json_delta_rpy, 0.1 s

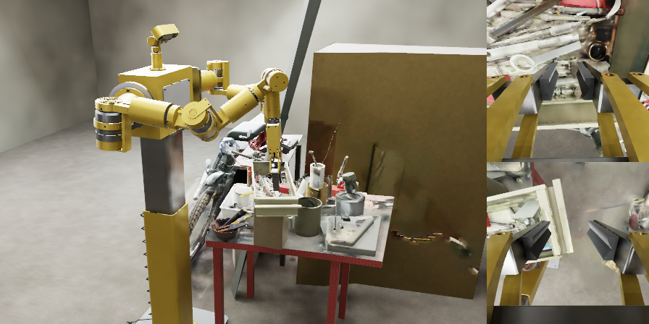R 541 -242 359, 8 2 -100, 18 -98 0, 54. L 433 100 244, 9 2 -100, -31 95 0, 27. Camera 934 -1679 985, -32 88 -34, 94 34 0

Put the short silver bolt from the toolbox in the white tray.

{"right": {"grip": 0.61}, "left": {"position": {"x": 0.3, "y": -1.1, "z": 1.2}, "rotation": {"roll": -1.1, "pitch": 0.2, "yaw": 2.2}, "grip": 0.32}}
